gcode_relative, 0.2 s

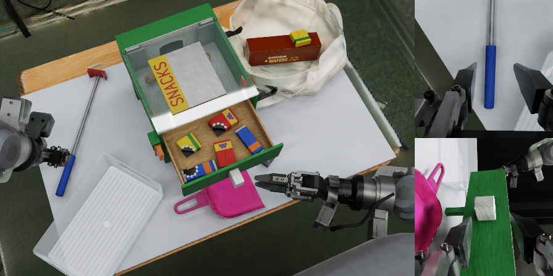R 305 -144 143, 51 85 -10, 1 11 99, 43. L 534 226 83, 27 -16 -95, -52 -85 0, 41. Camera 107 48 979, 36 -14 -92, -37 -93 0

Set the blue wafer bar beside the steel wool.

T1 G91 G1 X-3.7 Y-10.6 Z12.4 A-7.5 B0.8 C2.1 S44.0
T2 G91 G1 X0.0 Y0.0 Z0.0 A0.0 B0.0 C0.0 S42.1
